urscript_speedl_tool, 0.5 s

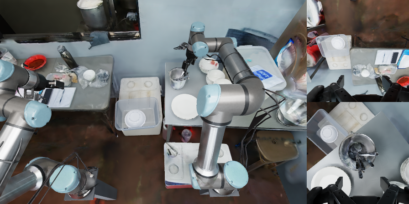R 231 832 822, 1 100 0, 66 -1 75, 87. L -498 630 504, -3 88 48, -100 -3 -2, 88. Camera 1054, -1 84 55, 100 2 0

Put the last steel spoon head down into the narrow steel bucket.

halt
